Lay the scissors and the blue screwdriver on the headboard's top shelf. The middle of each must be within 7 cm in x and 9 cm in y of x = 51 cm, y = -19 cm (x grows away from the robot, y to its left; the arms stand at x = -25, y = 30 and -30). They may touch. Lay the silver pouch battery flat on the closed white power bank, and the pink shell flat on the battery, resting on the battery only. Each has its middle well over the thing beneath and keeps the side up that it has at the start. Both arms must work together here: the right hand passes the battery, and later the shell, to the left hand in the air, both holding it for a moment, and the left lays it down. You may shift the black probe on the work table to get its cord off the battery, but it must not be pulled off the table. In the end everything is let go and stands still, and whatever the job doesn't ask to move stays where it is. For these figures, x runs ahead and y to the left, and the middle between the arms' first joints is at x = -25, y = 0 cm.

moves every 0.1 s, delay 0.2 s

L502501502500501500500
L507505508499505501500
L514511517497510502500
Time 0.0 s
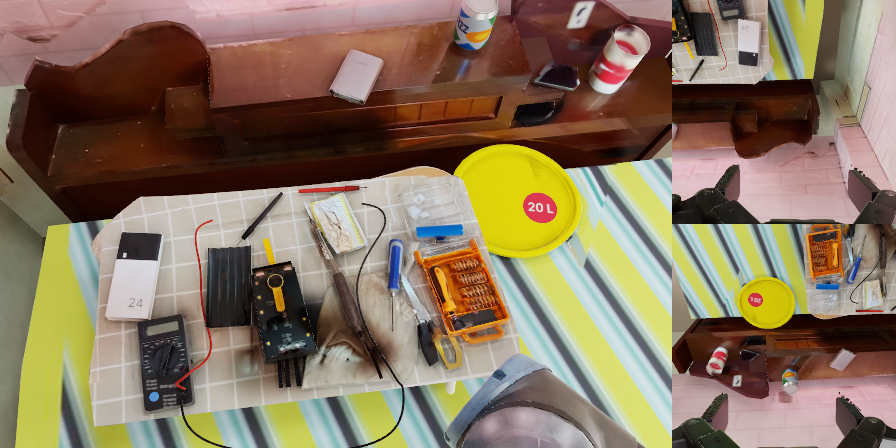C565 R587585337498588547400501494088 L403586325497588547400500493087

L522519525496515503500
L529524532495520503500
L536530537495524503500
L541537541494528504500
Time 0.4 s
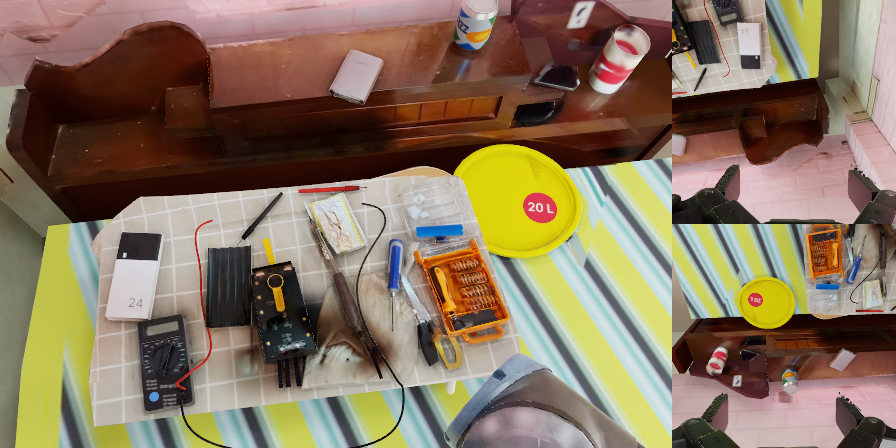C565 R587585337498588547400501494088 L410591333502590543401497510087

L546542542495530504500
L549548542495533503500
L552553540495534502500
L552558537495535502500
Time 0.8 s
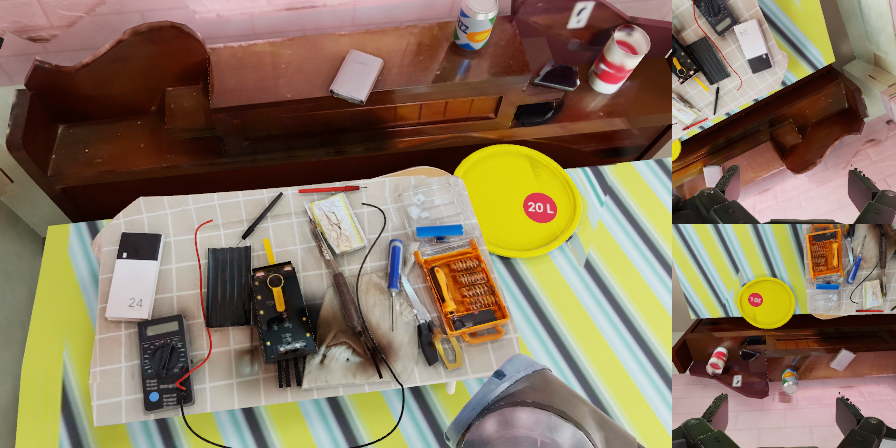C565 R587585337498588547400501494088 L428609350514594532414495551087

L553561533496535501500
L551563528497534500500
L549563523498533498500
L546561518499532498500
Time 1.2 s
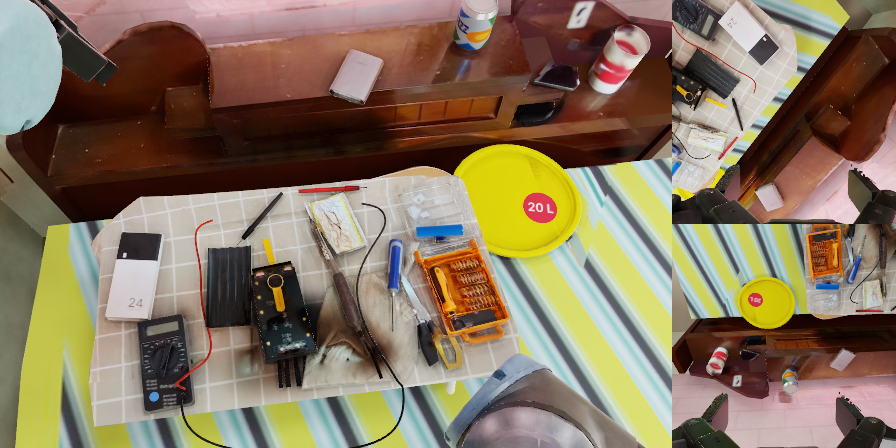C565 R587585337498588547400501494088 L444629361523595520440497580087

L542558513499529497500
L537553509500526497500
L531547505500522497500
L525539503500519497500
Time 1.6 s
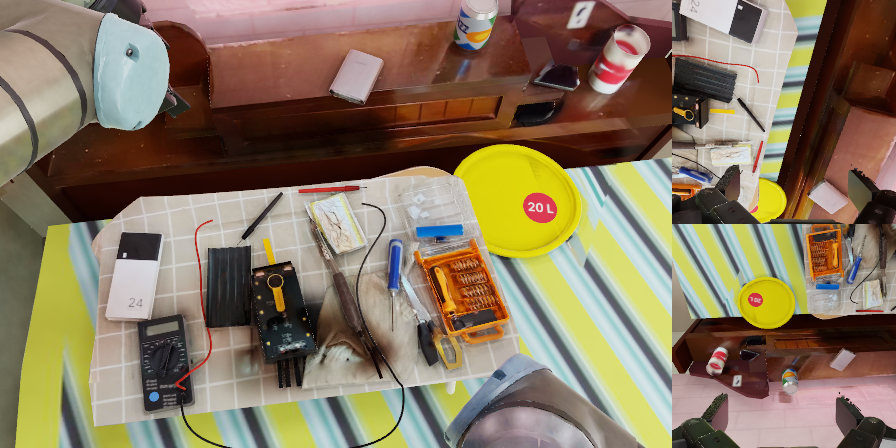C565 R587585337498588547400501494088 L460650366532594509474500596087

L519530501500514498500
L512517501500508498500
L506507501500503499500
L501502500
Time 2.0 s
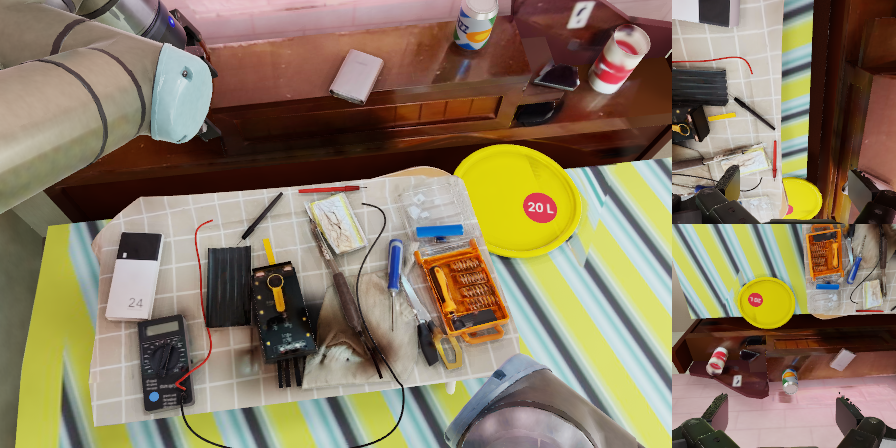C565 R587585337498588547400501494088 L468662367536593502493500600087

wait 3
R499502502
R497508509497499502500
R494518519494498504500
R489528529491497506500
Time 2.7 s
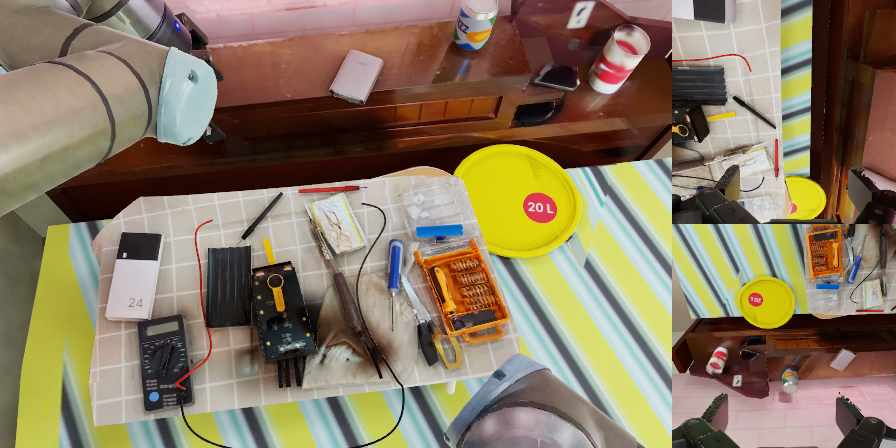C565 R587586338498588547400500494088 L468662367536593502493501600087

R481538537489497507500
R471550544485496507500
R460562548483495506500
R448574547481494504500
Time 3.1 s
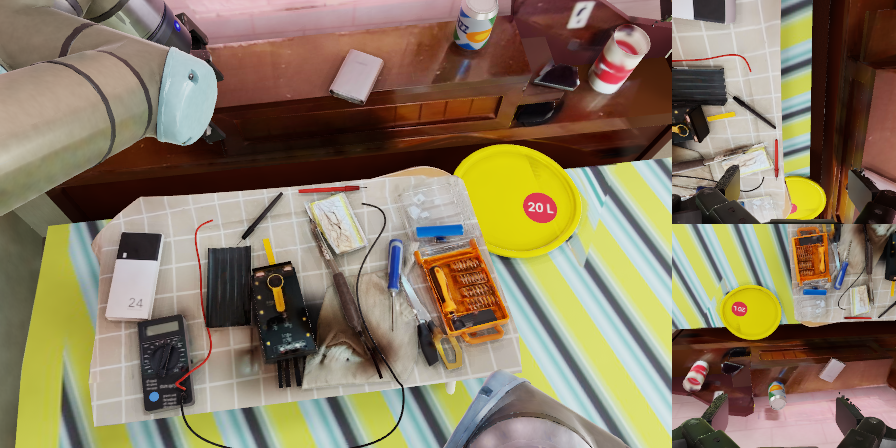C565 R580599351488593534401491491088 L468662367536593502493501600087

R436584543480494502500
R424594535479494500500
R416601525479494497500
R412606512480493494500
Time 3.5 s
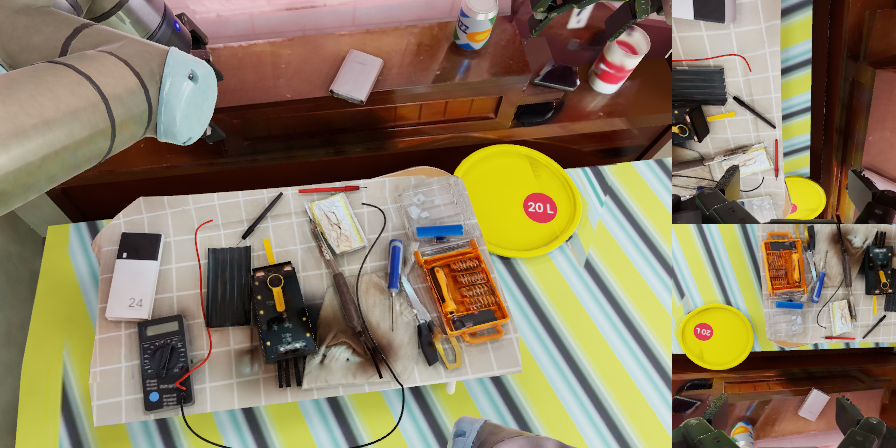C565 R559629366483598508402484487088 L468662367536593502493501600087

R412607499481493492500
R416604486484493490500
R423597476486493490500
R435586470489494490500
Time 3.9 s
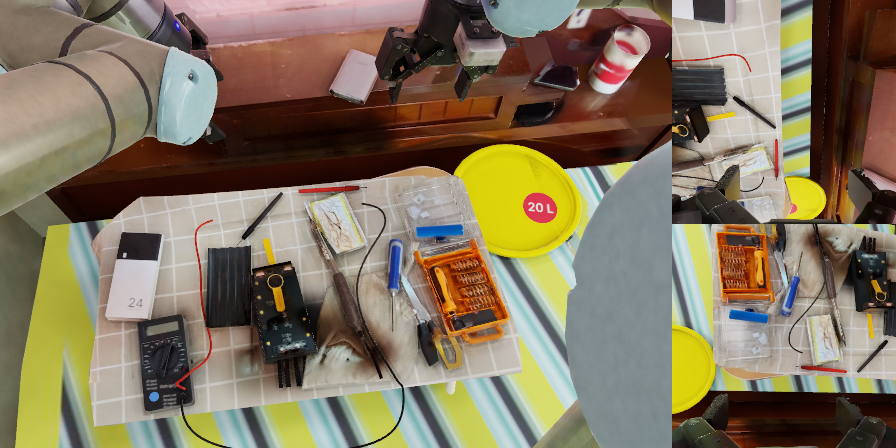C565 R527668368493598483402489482088 L468662367536593502493501600087

R448572470492495491500
R463554474495496492500
R478533484497497495500
R491515493
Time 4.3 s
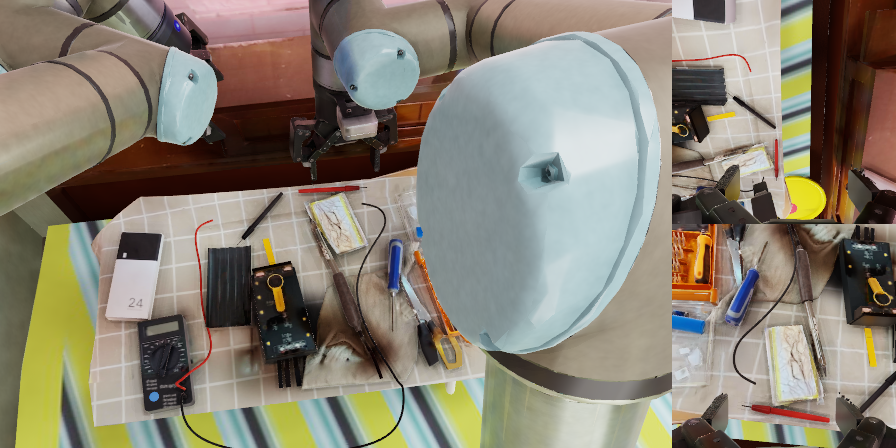C565 R505696356507595471403499475088 L468662367536593502493501600087

R497504499
hold
hold
hold
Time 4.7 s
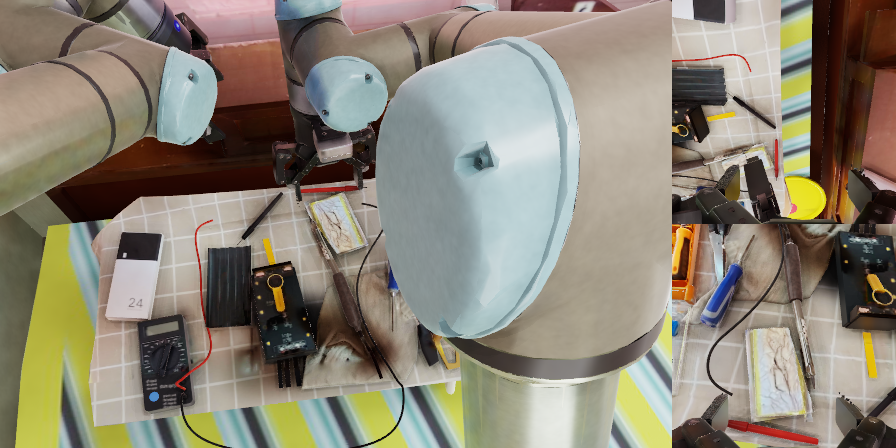C565 R504699355508595470403500474088 L468662367536593502493501600087

hold
R500503500500500500493
R500505500500499500493
R500509500500498500494
R500513499
R500515498499498500500
R500515498
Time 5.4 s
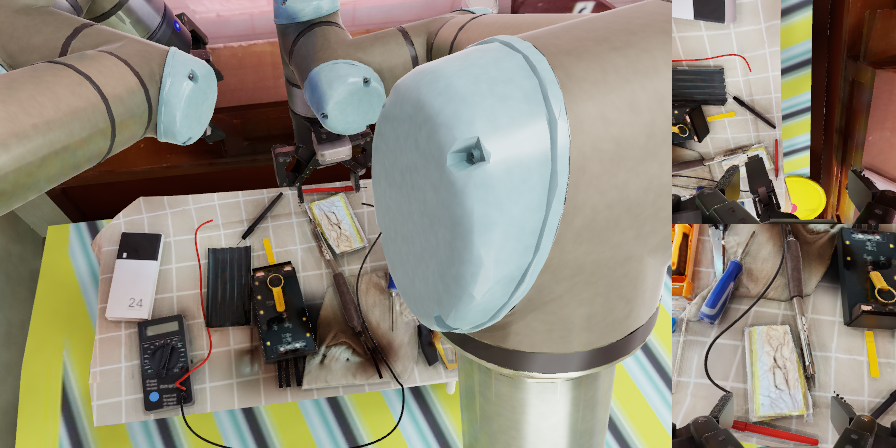C565 R504702355509595471404500473081 L468662367536593502493501600087

R501514499
R501514500
R501514499
R501513499
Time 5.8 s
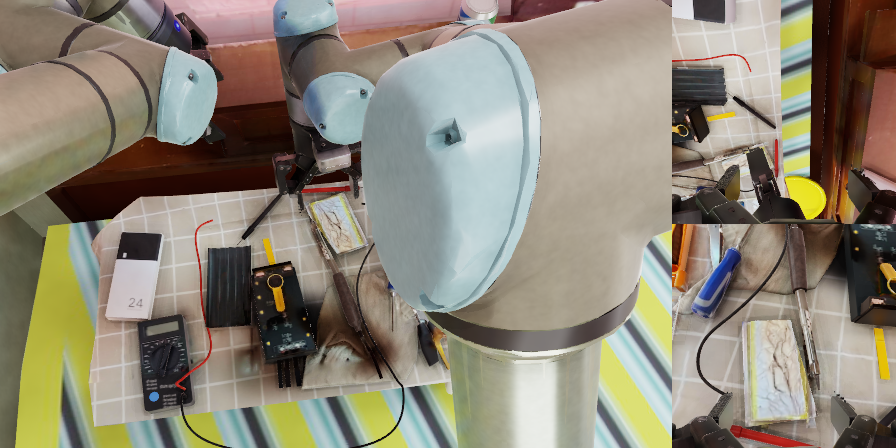C565 R504706355509595470404500472081 L468662367536593502493501600087

R501510499
R501508499
R500506499
R500504500
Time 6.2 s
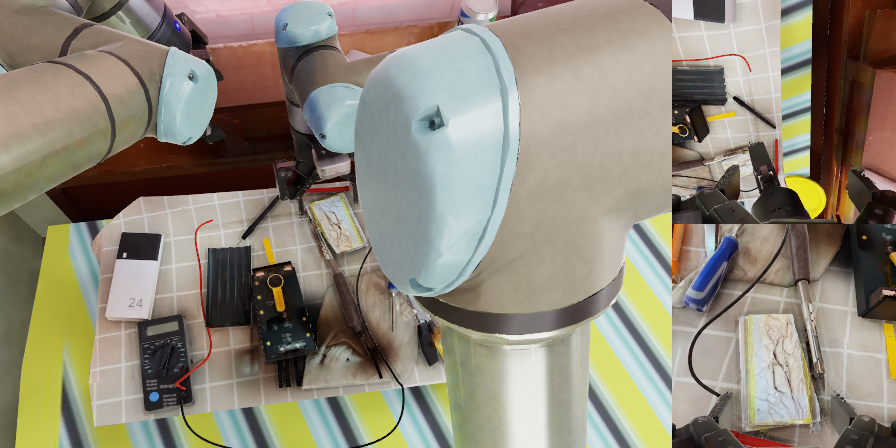C565 R504710355509595470404500472081 L468662367536593502493501600087

R500502500500499500460
R500500500500499500460
R500500500500499500460
R500500500500500500460
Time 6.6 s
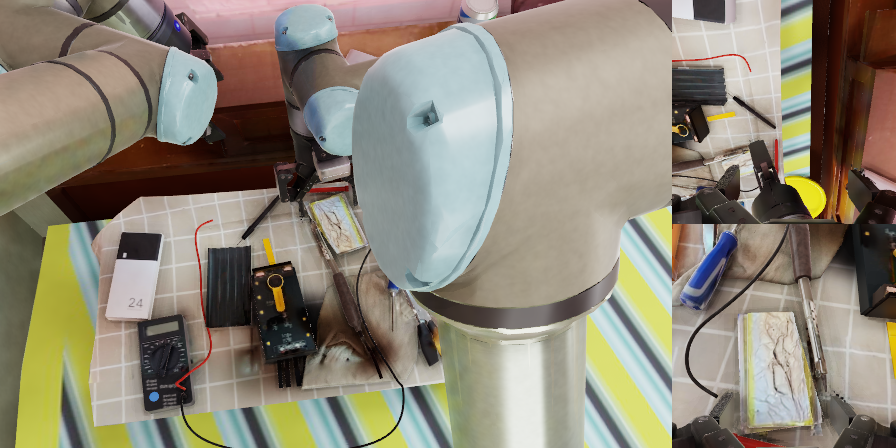C565 R504711355509595470404500471070 L468662367536593502493501600087

R500500500500500500460
R500500500500500500460
R501499500
R502497500
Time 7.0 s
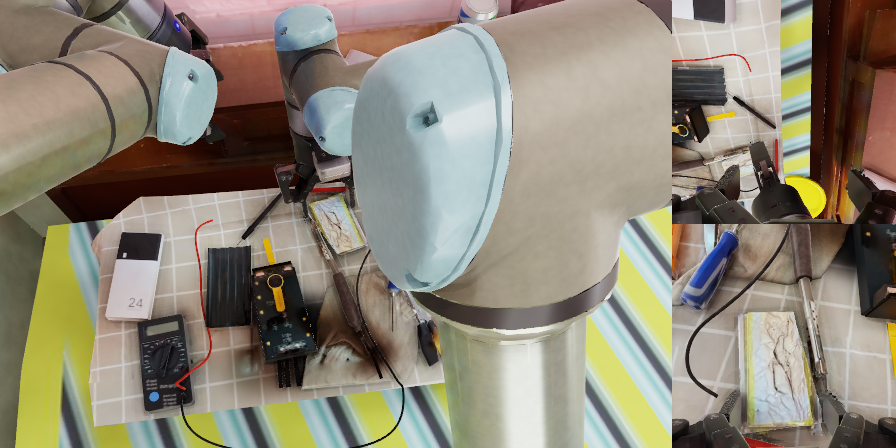C565 R504711355509595470404500471070 L468662367536593502493501600087

R503488500
R503479501
R502476501
R502479501
R501487501
R501493501
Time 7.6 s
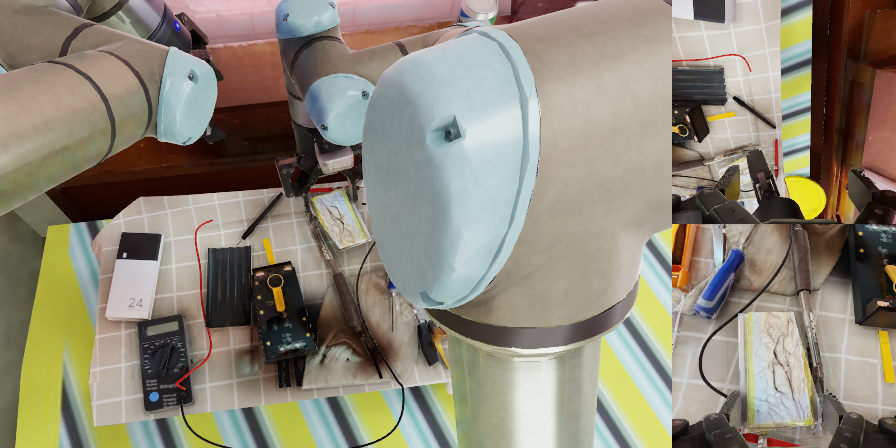C565 R505704355509595470404500471070 L468662367536593502493501600087

R500498501
R500498501
hold
hold
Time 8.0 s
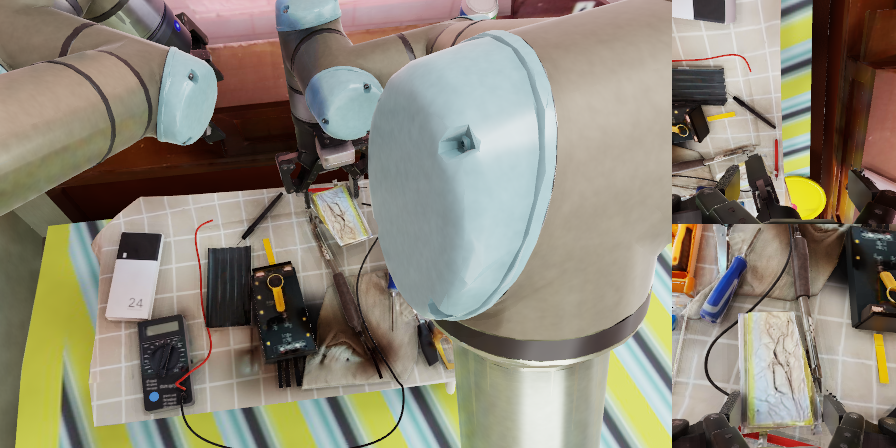C565 R505702355509595470404500471070 L468662367536593502493501600087

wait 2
R499499501501502500490
R499498501501504500490
R497496502500509500490
R496495501499513500490
R494492503500518500490
R493491503500521500490
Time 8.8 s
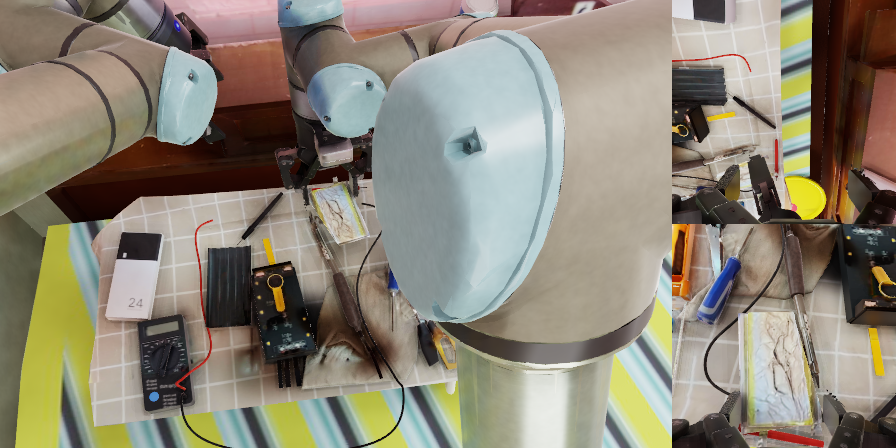C565 R504701356505595469401500483070 L468662367536593502493501600087

R492490504500522500490
R492490504500522500490
R493489505500521500490
R493489505500522500490
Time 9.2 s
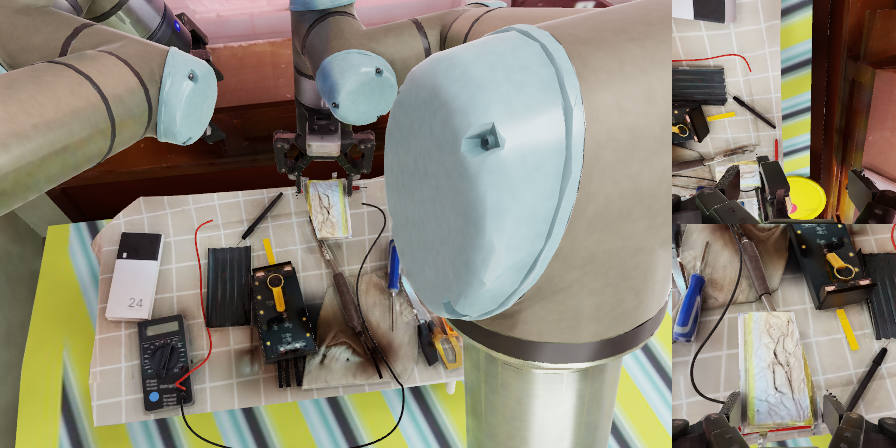C565 R501698357498595469400500507070 L468662367536593502493501600087

R493490503500522500490
R492490504500522500490
R493491503500522501490
R493491504500522501490
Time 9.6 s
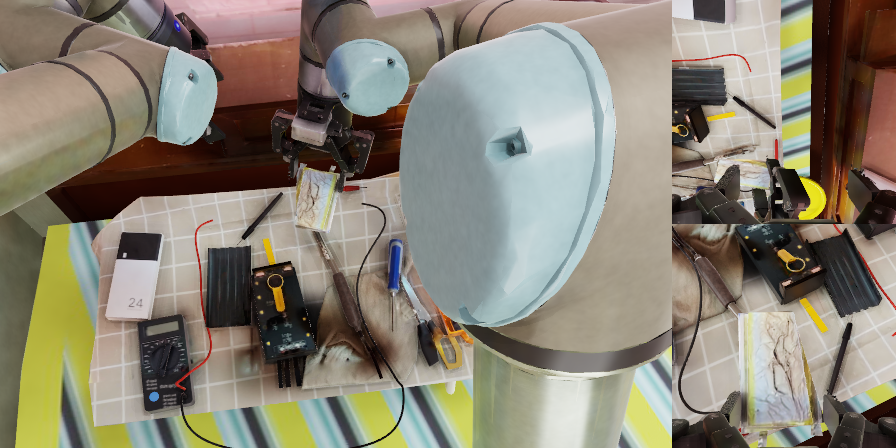C565 R499694359490595471406500534070 L468662367536593502493501600087

R493490504500522500490
R492490504500521500490
R492490503500522500490
R493491503500522500490
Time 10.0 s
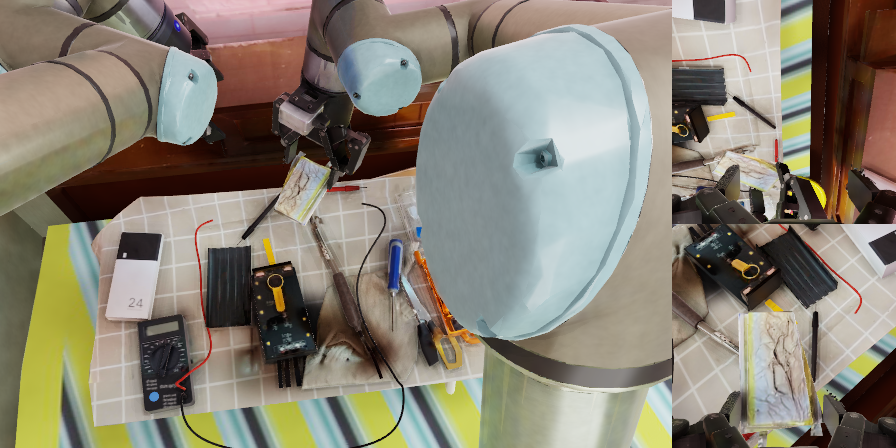C565 R496689361481595476421500561070 L468662367536593502493501600087

R493490504499522500490
R493490504499522500490
R493490504500522500490
R493491503500522500490
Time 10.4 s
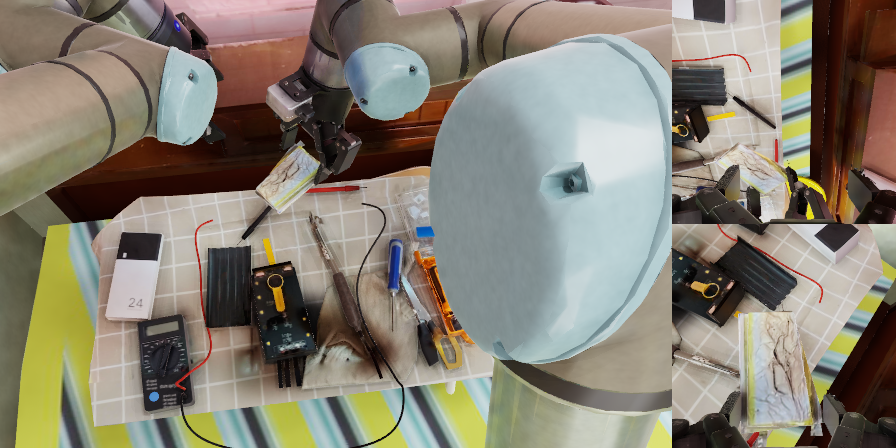C565 R493686362476595481438500579070 L468662367536593502493501600087

R493491504500521500490
R492490504500522500490
R492490504500522500490
R492490503500522501490
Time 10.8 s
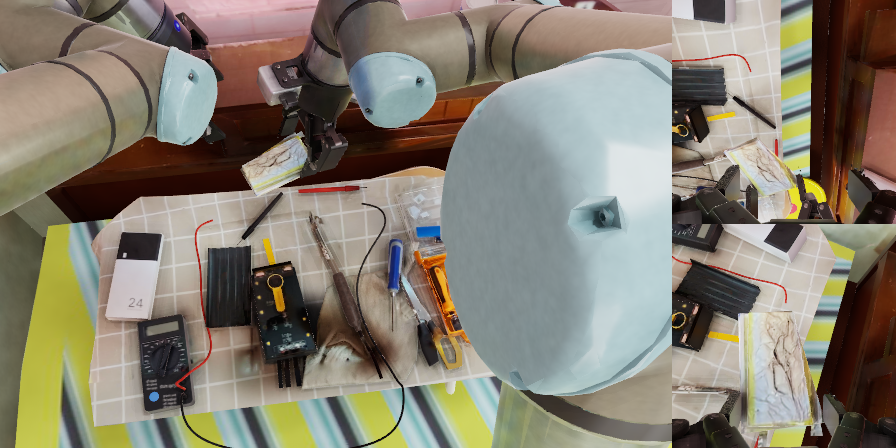C565 R491682364472595489463500593070 L468662367536593502493501600087

R492491503499521501490
R492491503500521500490
R492489504500520500490
R492488504500519500490
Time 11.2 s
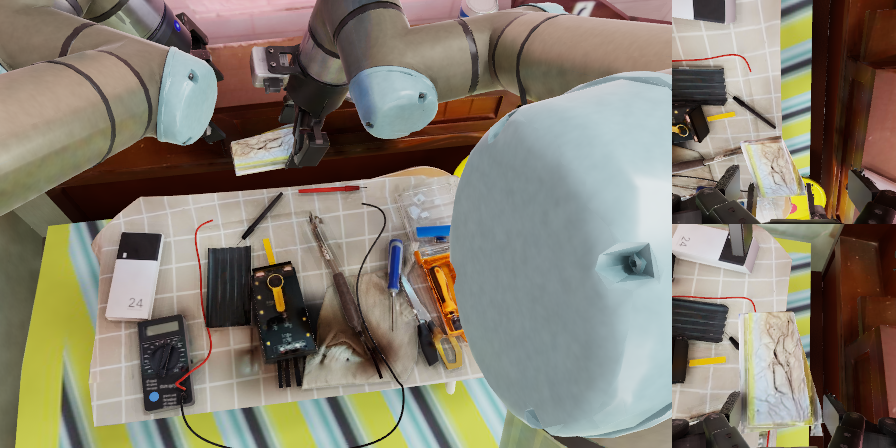C565 R488678366469595498493500600070 L468662367536593502493501600087

R491488504499514500490
R491489504499510500490
R493490504500504500490
R495492503
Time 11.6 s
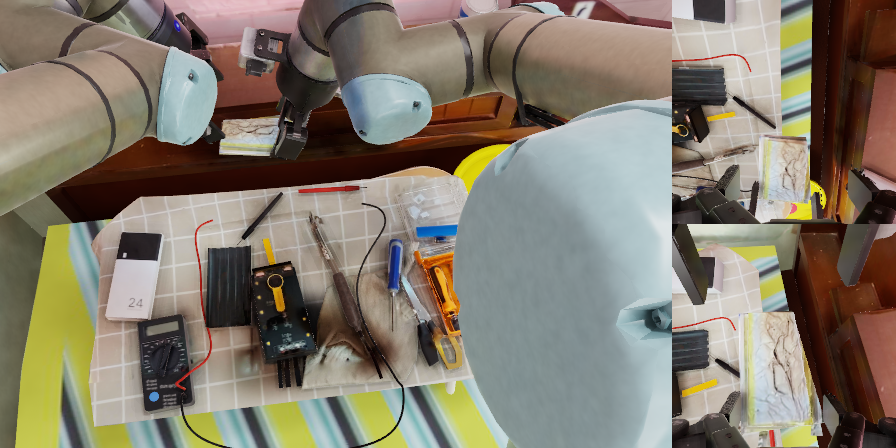C565 R485674368469595502509500600070 L468662367536593502493501600087

R497496501
R498499500
hold
hold
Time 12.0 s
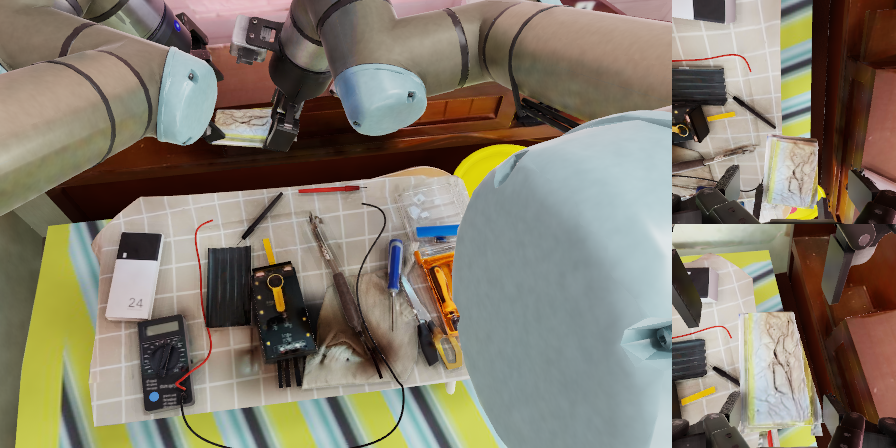C565 R484672369469595503510500599070 L468662367536593502493501600087

R499497500
R498495500
R497488500
R497484500
R497481500
R498483500
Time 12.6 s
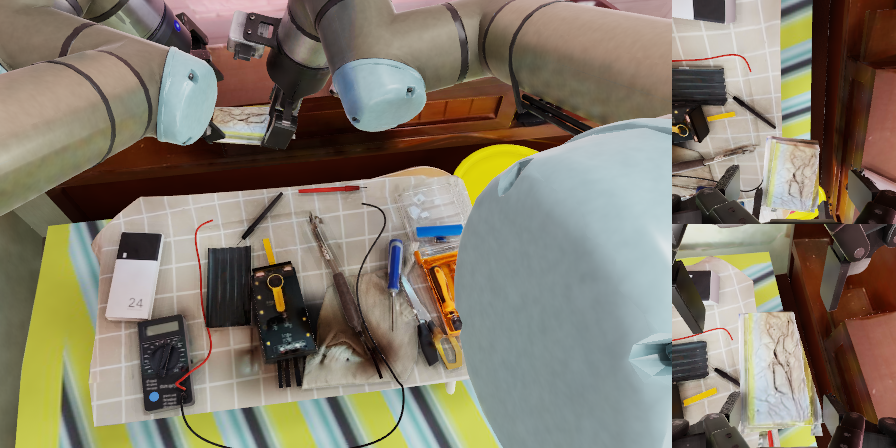C565 R484668369469595503510500599070 L468662367536593502493501600087

R499488499
R500492500
R500496500
hold
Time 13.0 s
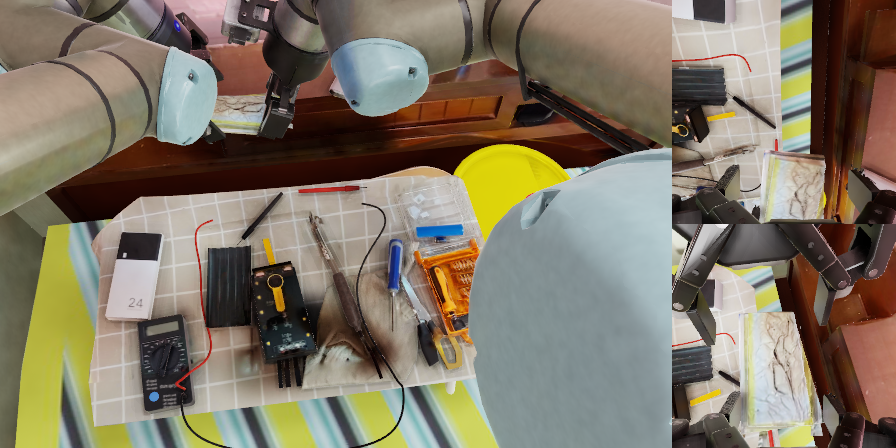C565 R483664368469595503510500599070 L468662367536593502493501600087

hold
hold
L500500500500500500460
L500500500500500500460
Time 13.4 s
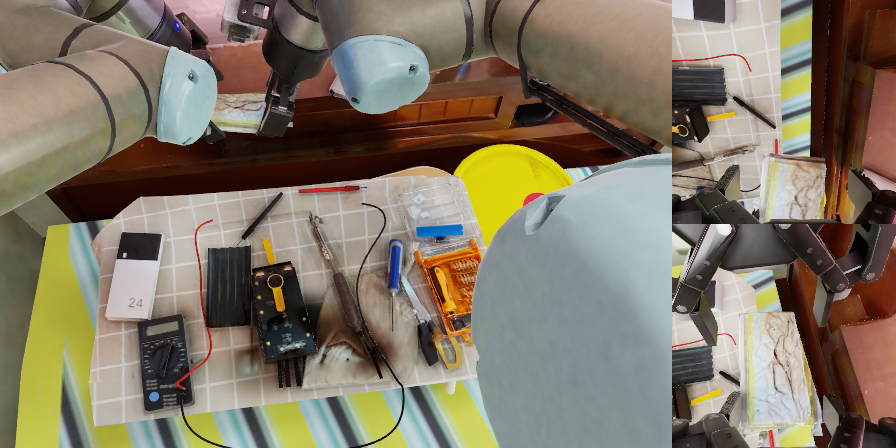C565 R483663369469595503510500599070 L468662367536593502493501600087

L500500500500500500460
L500500500500500500460
L500500500500500500460
L500500500500500500460
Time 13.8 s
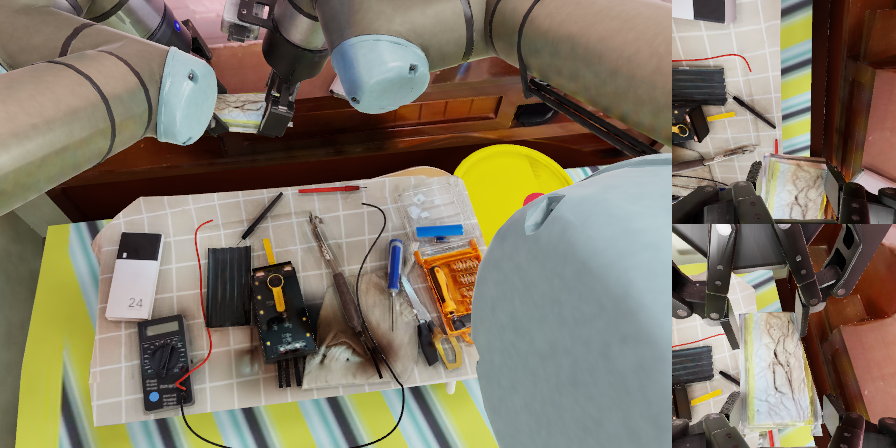C565 R483663369469595503510500599070 L468662367536593502493501600054

L500500500500500500460
hold
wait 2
R500500500500501500518
R500500500500501500518
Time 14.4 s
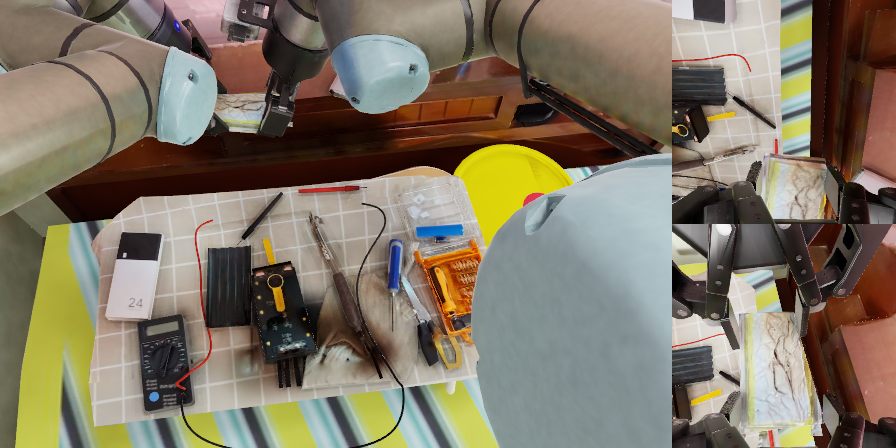C565 R483663369469595503510500599070 L468662367536593502493501600054

R500500500500501500518
R500501499500500500513
R506495499
R511489500
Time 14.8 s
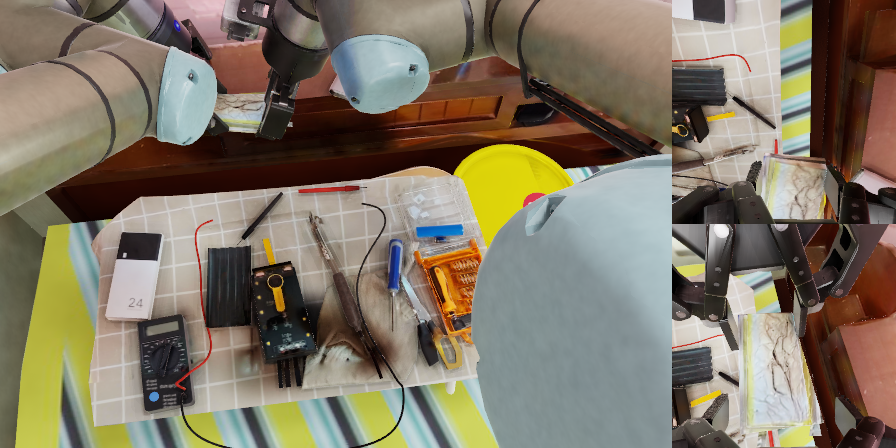C565 R483663369469595503511500599087 L468662367536593502493500600054

R524476501
R531469502
R530470502
R521479502
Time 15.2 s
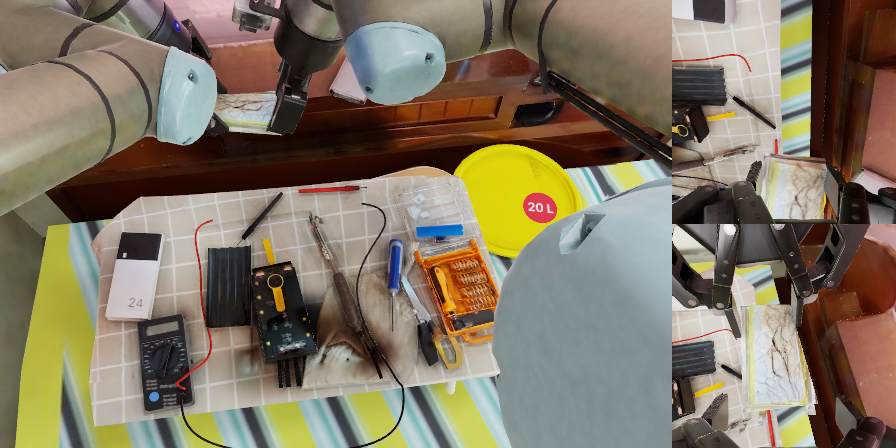C565 R490656369469595503511500599087 L468662367536593502493501600054

R509490501
R504495501
hold
hold
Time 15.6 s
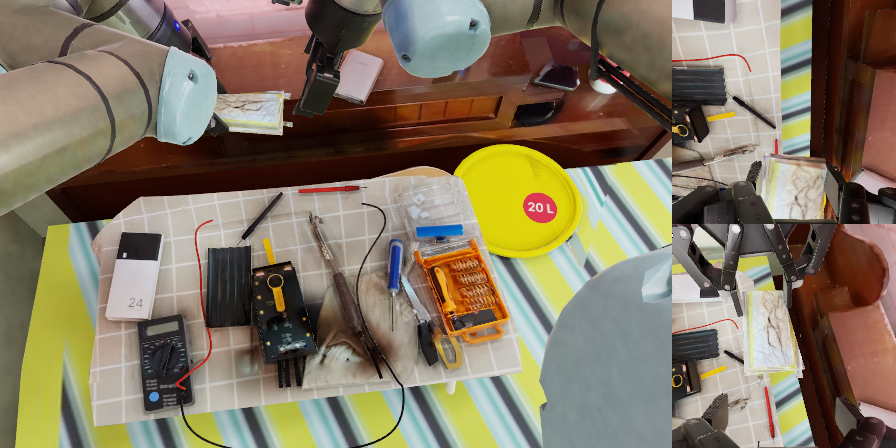C565 R496651369469595503511500599087 L468662367536593502493501600054

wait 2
L500501499501501500490
L498503498501503501490
L496506497501506502490
L493508495501509503490
L491511494502513503490
L488514491502516504490
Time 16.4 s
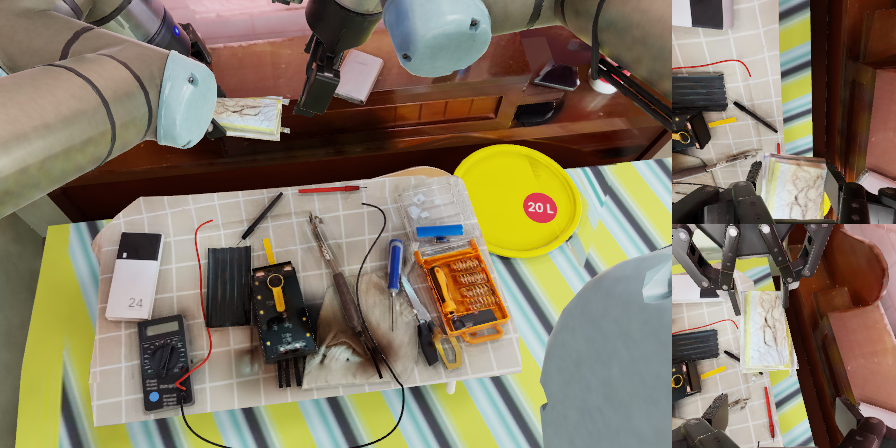C565 R496651369469595503511500599087 L466665365534594500502499600054

L485517489502518504490
L484519487502520505490
L482520487502523505490
L481521485501525505490
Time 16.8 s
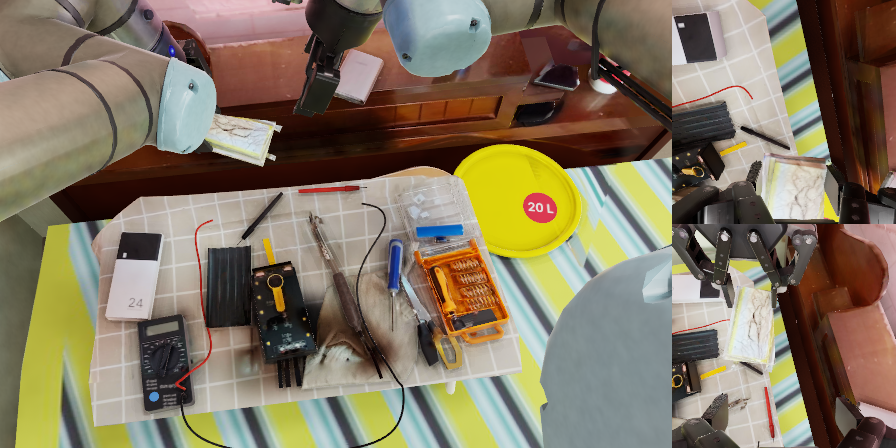C565 R496651369469595503511500599087 L461671361529596495526497597054

L480522483500526504490
L479522482500527503490
L478521481500528503490
L478520480499529503490
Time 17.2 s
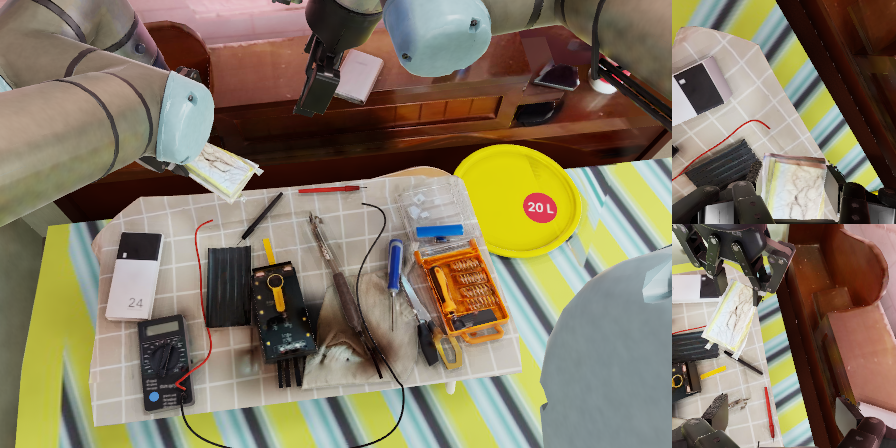C565 R496651369469595503511500599087 L455678356522597489552498585054

L477520479498529502490
L478519480497529501490
L478518480497529500490
L479516480496528500490
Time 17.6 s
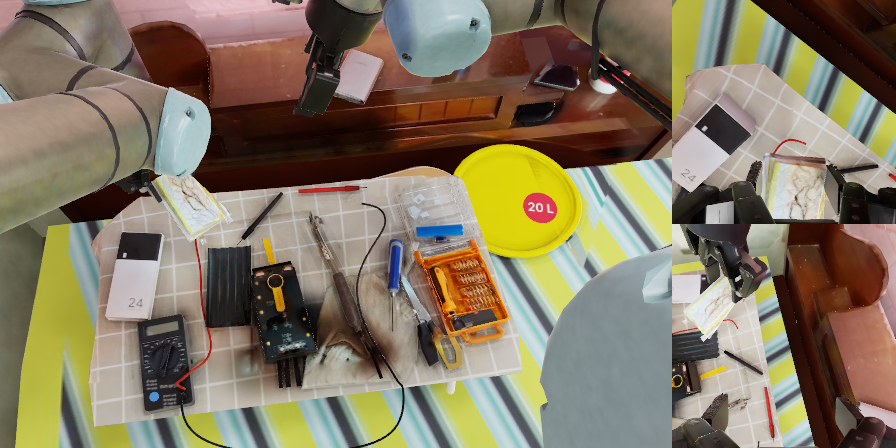C565 R496651369469595503511500599087 L447685349514597480580501560054

L479515479496527500490
L480514480496525499490
L482512482496523498490
L484510484495521498490
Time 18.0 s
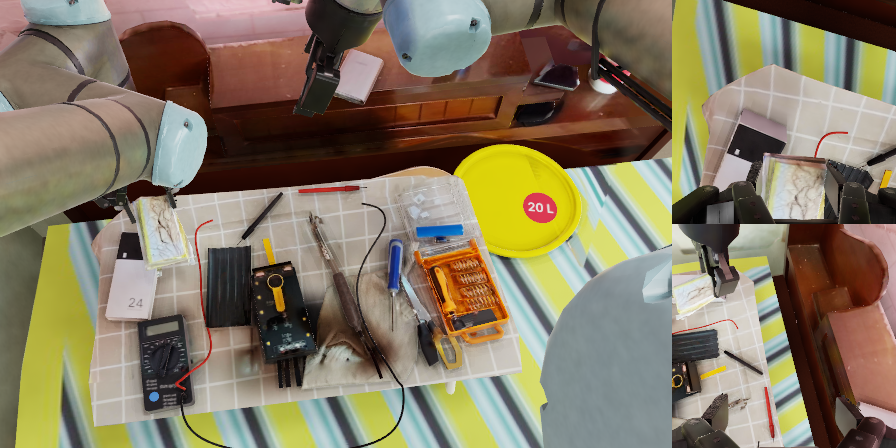C565 R496651369469595503511500599087 L440690341506596472596503529054

L485508485495519499490
L487508487496516499490
L490506490497513498490
L492504493498509498490
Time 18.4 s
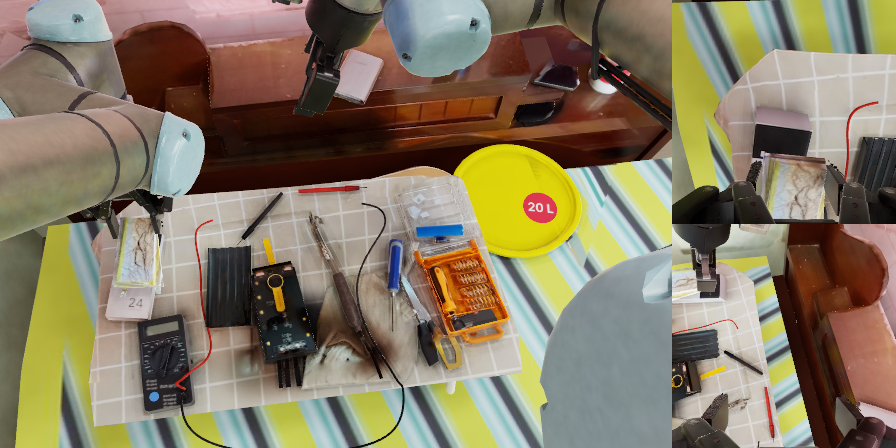C565 R496651369469595503511500599087 L434694335500594465600501502054

L495502495498506499490
L497501497
hold
hold
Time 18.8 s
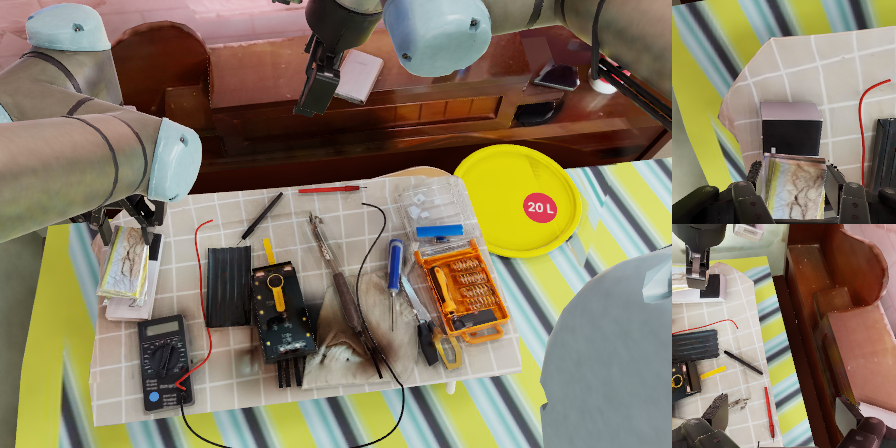C565 R496651369469595503511500599087 L432695334498593463600500495054

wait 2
L499503500
L498505500
L498510499
L498513499
L499516498
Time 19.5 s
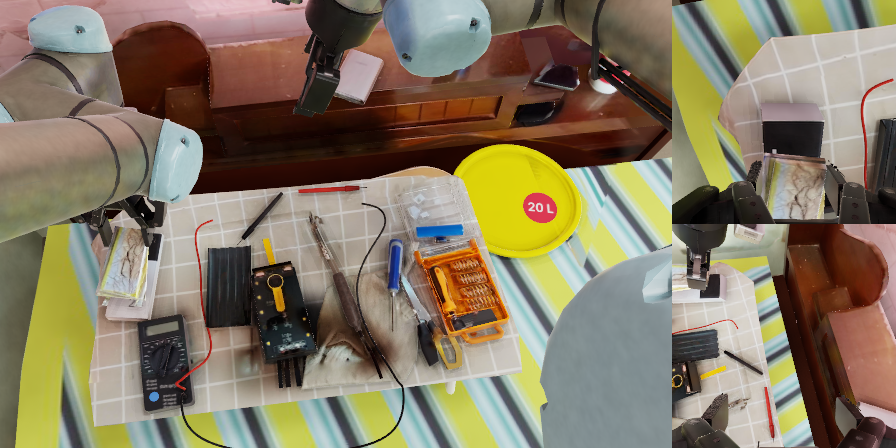C565 R496651369469595503511500599087 L432696334498593464600500495054

L499515499
L499512498
L499509499
L499506499
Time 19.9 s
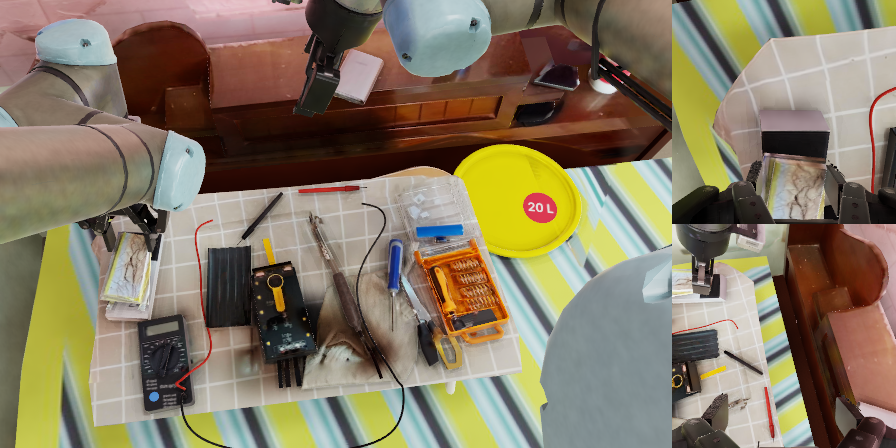C565 R496651369469595503511500599087 L432701334498593464600500495054

L499505499
L499503499500500500534
L499501499500500500534
L499500499500500500534
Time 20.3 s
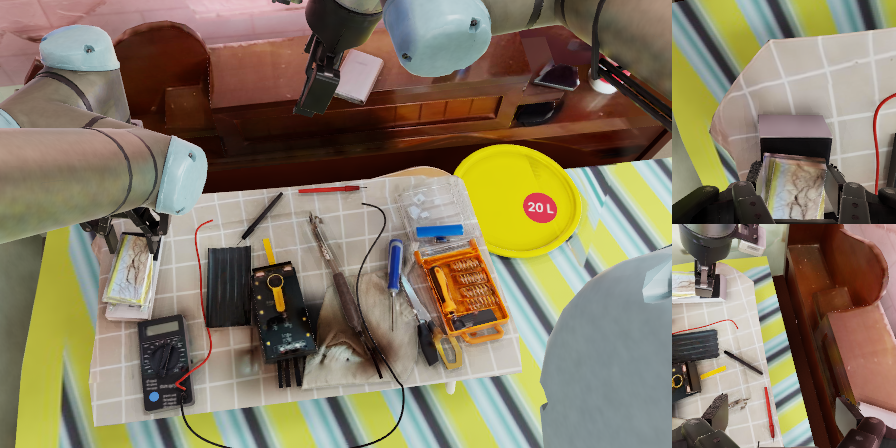C565 R496651369469595503511500599087 L432703334498593464600500495057

L499500498500500500526
L499493499500499500513
L500486500
L504476504500494500500
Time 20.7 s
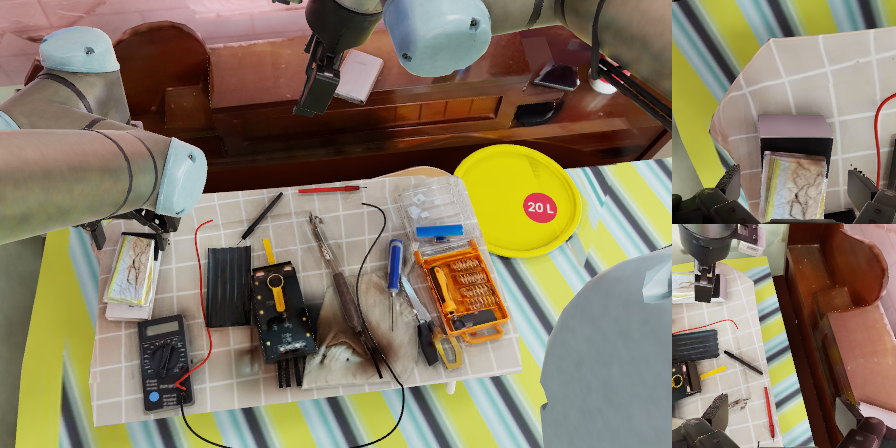C565 R496651369469595503511500599087 L432703333498593464600500495087

L508471507501490500500
L513472512501483500500
L515477514501481500500
L517481516501478500500
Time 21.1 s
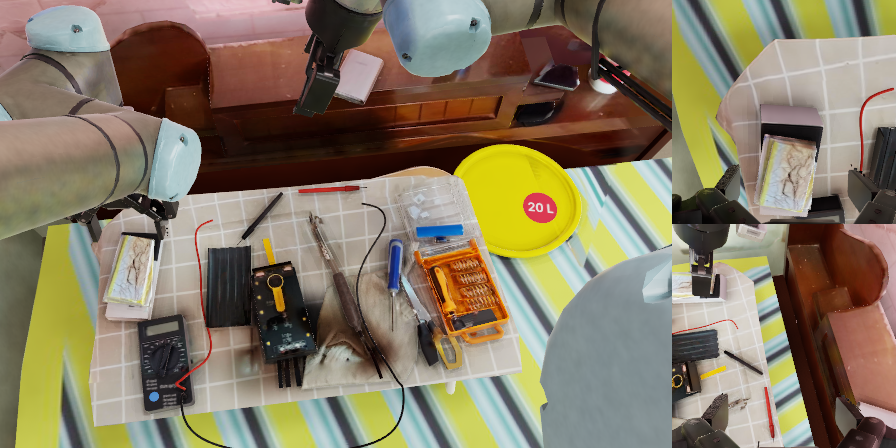C565 R496651369469595503511500599087 L435692336503593464600500510087

L517481515501478500500
L517481515501477500500
L517481516501478501500
L517481516501478501500
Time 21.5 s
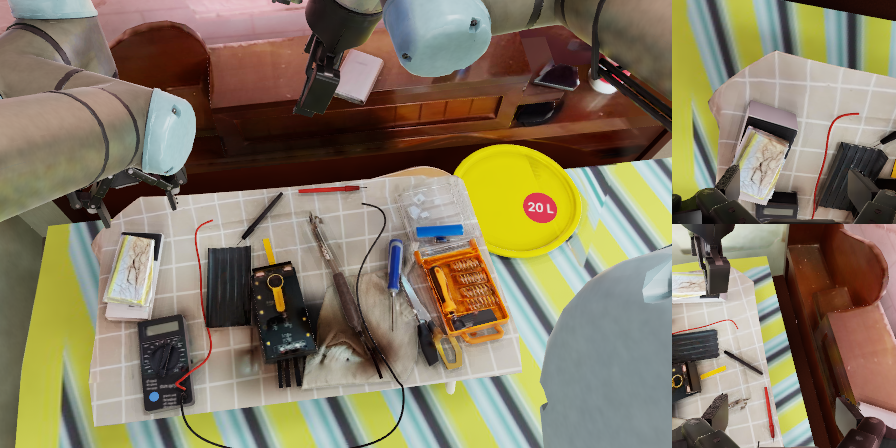C565 R496651369469595503511500599087 L441686341513594468593500537087

L517481516502478501500
L518481516502478500500
L518481516501478500500
L518481516501478500500
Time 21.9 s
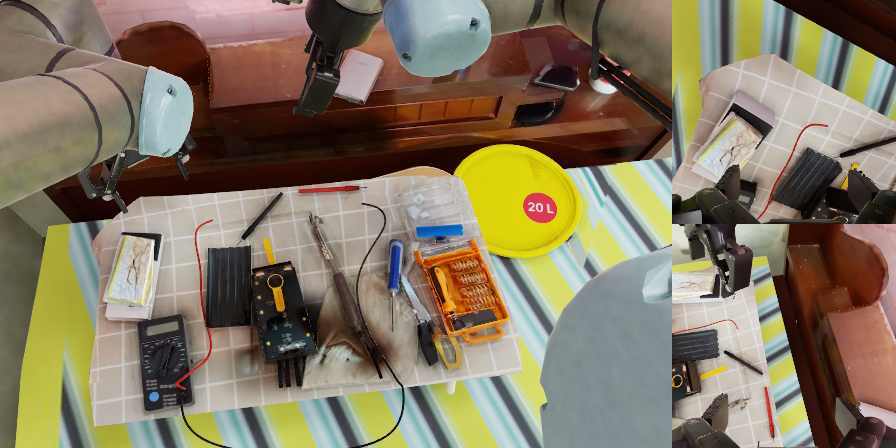C565 R496651369469595503511500599087 L447679347520594474579500562087

L517480516501478501500
L517480516501478501500
L518480516501478501500
L518481516501477501500
